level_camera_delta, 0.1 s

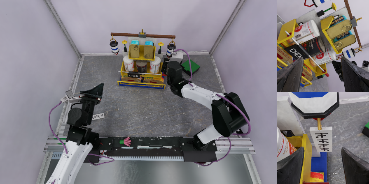R 173 647 557, 9 19 98, 99 7 -11, 50. L -223 582 358, 8 -14 99, 42 -89 -16, 51. Camera 857, -3 87 49, 100 3 0

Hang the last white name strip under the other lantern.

R500478456512497528501 L489524484473500491499
